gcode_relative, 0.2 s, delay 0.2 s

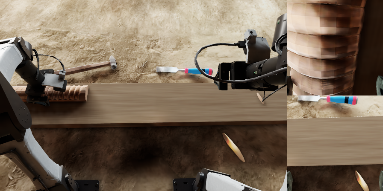R 271 -276 620, 46 0 -89, -1 -100 -1, 98. L 353 357 391, -3 -5 -100, -100 -4 3, 95. Camera 2 1 1015, 48 -4 -88, -2 -100 4

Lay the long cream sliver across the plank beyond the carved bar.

T2 G91 G1 X-28.1 Y3.8 Z-2.1 A-1.3 B1.3 C17.7 S95.6
